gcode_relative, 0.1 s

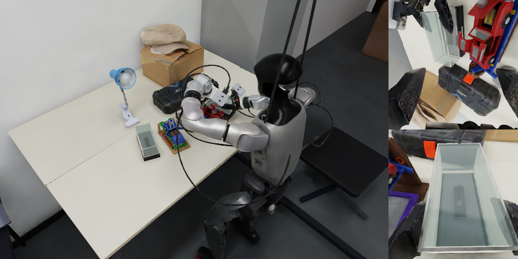R 339 -152 71, 89 18 -42, 20 -98 0, 68. L 323 -21 182, 20 -52 -83, -4 84 -54, 82. Camera -321 718 961, 50 -50 -71, -70 -71 0

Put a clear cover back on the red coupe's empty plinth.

T1 G91 G1 X0.4 Y1.0 Z-1.3 A0.1 B-0.1 C0.0 S26.3
T2 G91 G1 X0.0 Y0.0 Z0.0 A0.0 B0.0 C0.0 S82.0
